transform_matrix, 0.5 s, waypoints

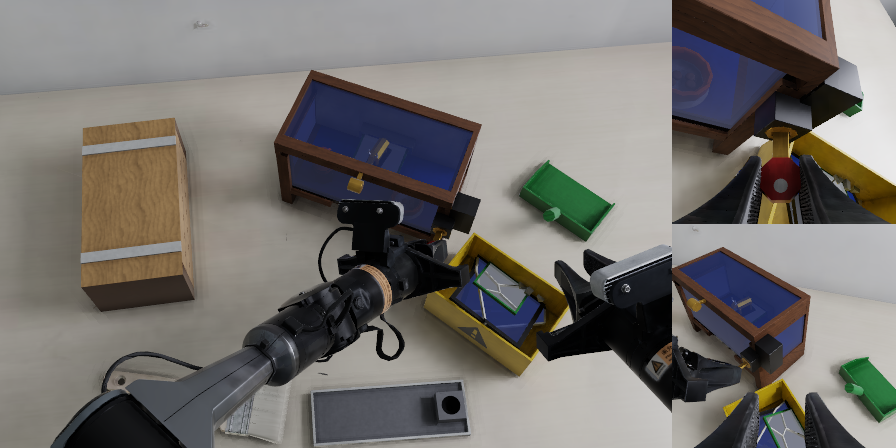R 260 -236 275, 85 22 -47, 25 -97 -1, 25. L 369 -128 114, 52 -65 -55, -41 -76 51, 21. Camera 4 33 950, 44 -6 -89, -13 -99 0
right matrix: 0.459 0.245 0.854 0.260 0.111 -0.969 0.218 -0.236 0.881 -0.005 -0.473 0.275; gripper: 0.025
left matrix: 0.750 -0.409 0.520 0.369 0.040 -0.757 -0.652 -0.128 0.660 0.510 -0.551 0.114; gripper: 0.021

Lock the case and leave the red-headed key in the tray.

right matrix: 0.460 0.245 0.854 0.260 0.111 -0.970 0.218 -0.236 0.881 -0.005 -0.473 0.275; gripper: 0.026
left matrix: 0.742 -0.420 0.522 0.368 0.026 -0.760 -0.649 -0.127 0.670 0.495 -0.553 0.116; gripper: 0.009
